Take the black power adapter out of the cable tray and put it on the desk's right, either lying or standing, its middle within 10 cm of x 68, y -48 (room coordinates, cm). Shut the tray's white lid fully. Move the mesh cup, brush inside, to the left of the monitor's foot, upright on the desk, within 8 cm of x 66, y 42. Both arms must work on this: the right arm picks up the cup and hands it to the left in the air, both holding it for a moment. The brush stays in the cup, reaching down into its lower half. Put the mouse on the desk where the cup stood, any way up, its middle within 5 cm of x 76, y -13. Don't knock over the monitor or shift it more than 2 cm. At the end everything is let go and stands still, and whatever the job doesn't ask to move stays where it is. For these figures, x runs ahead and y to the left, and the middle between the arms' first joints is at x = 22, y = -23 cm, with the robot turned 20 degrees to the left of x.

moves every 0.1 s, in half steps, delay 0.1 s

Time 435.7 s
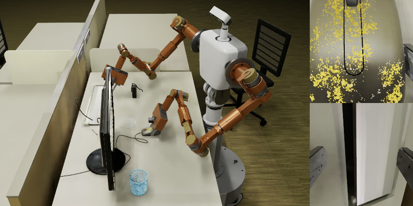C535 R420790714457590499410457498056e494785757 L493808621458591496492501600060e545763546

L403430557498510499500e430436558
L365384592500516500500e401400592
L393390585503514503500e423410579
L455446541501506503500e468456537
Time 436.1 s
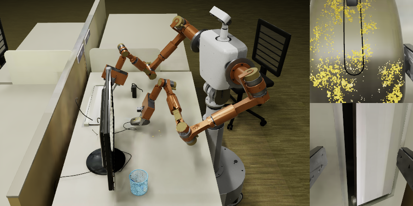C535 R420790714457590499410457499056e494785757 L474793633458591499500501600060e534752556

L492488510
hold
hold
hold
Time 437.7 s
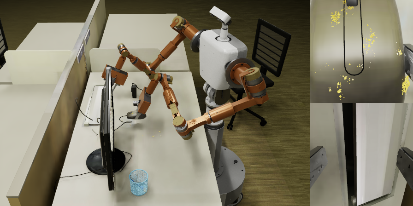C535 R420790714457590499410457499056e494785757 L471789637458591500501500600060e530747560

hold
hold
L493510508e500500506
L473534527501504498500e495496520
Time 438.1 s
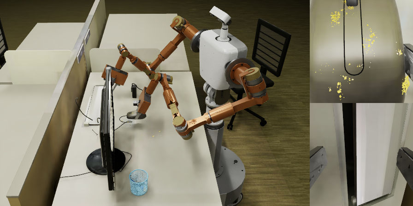C535 R420790714457590499410457499056e494785757 L471789636458591500501501600060e530747561

L452558544501508496500e493492536
L438570550501510498500e491490548
L433568546500510500500e492490552
L438556535499508502500e494490547
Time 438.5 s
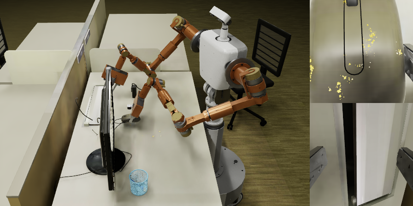C535 R420790714457590499410457499056e494785757 L462800643459591502506500600060e529746567

L458534521e496492530
L484510509e499496510
hold
hold
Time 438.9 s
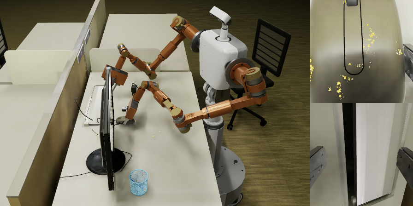C535 R420790714457590499410457499056e494785757 L453807648458591503509501600060e528745574

hold
hold
L500500500502500501524
L500500500502500501524
L501502498500500500509
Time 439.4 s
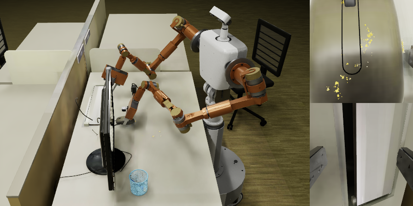C535 R420790714457590499410457499056e494785757 L453807648458591504509500600079e528745574

hold
hold
hold
hold
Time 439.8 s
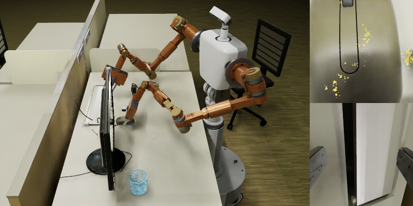C535 R420790715457590499410457499056e494785757 L453807648458591504510500600084e528745574

hold
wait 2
L505472498e494490494
L522410493e483466477
L536364488e476448466
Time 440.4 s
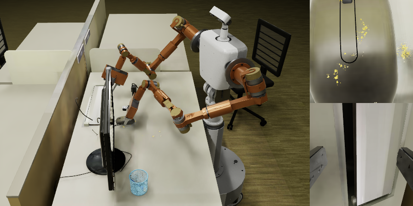C535 R420790715457590499410457499056e494785757 L455803648459591504510500600084e527743572

L529384485e480456472
L512448491e492480487
L503490497
hold
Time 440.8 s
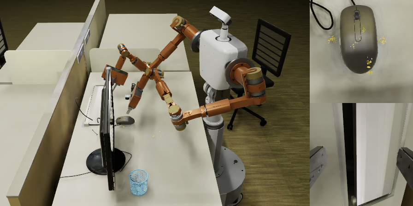C535 R420790715457590499410457499056e494785757 L459784647458591505510500599084e524736568

hold
hold
hold
hold
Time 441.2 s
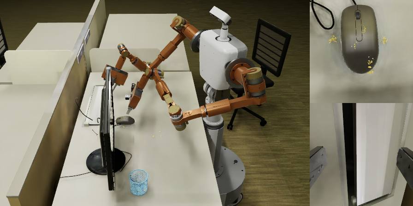C535 R420790715457590499410457499056e494785757 L459785646458591504510500599084e524736568

hold
hold
hold
hold
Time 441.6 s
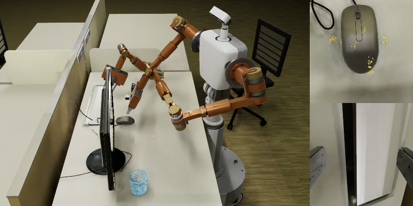C535 R420790715457590499410457499056e494785757 L459785646458591504510500599084e524736568

hold
hold
hold
hold
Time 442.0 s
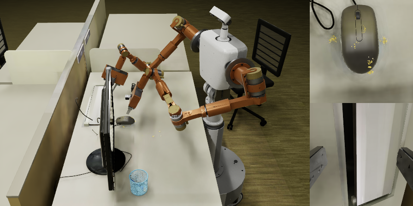C535 R420790715457590499410457499056e494785757 L459785646458591504510500599084e524736568

done
